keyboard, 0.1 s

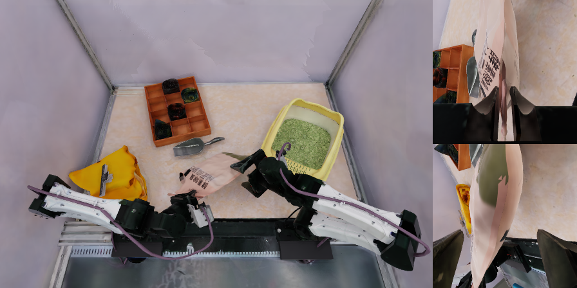R 61 798 335, -49 62 62, 44 78 -44, 88. L -97 778 252, 65 43 63, 29 63 -72, 10. Camera 970, -3 87 50, 100 3 0

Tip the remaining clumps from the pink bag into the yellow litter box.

R> a4 f3 w7 i1 q1 L> w1 x10
